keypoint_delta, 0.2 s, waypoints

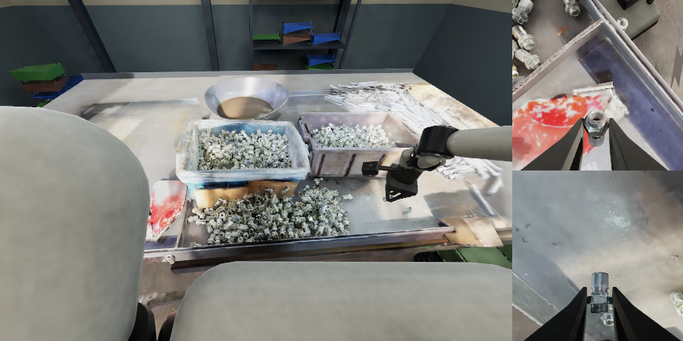R 427 501 371, 5 100 -2, 47 -1 88, 21. L -311 473 288, 35 91 -24, -58 0 -82, 21. Base. Camera 565, 0 72 70, 100 0 0

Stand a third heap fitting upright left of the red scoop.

R494498506528498510508499473 L475503500529495521501495490 B500500500
